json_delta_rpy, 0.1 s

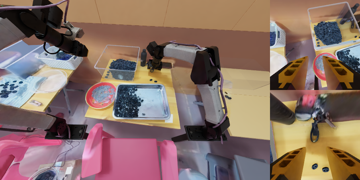R 477 -146 50, 37 -3 -93, -15 -99 -3, 50. L 357 297 272, 57 -16 -81, -28 -96 0, 35. Camera -81 4 558, 56 0 -83, 1 -100 0

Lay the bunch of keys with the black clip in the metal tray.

{"right": {"position": {"x": 1.6, "y": 0.1, "z": -2.3}, "grip": 0.54}}
